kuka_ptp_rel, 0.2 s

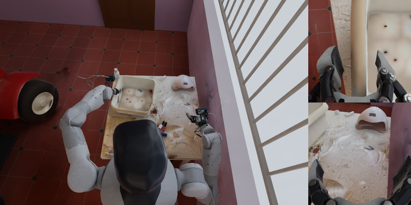R joints -106 -59 119 -127 -43 -14 48, 458 -349 201, 94 24 -25, 24 -97 -1, 126. L joints 175 63 -140 -56 -38 8 -22, 686 249 104, 63 -13 -76, -12 -99 6, 60. Camera -101 -44 1213, 52 -2 -85, 1 -100 2

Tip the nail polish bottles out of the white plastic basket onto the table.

L: PTP_REL {A1 -0.40, A2 -0.27, A3 0.04, A4 -0.52, A5 0.07, A6 0.41, A7 0.18}
L: GRIP(61.7)
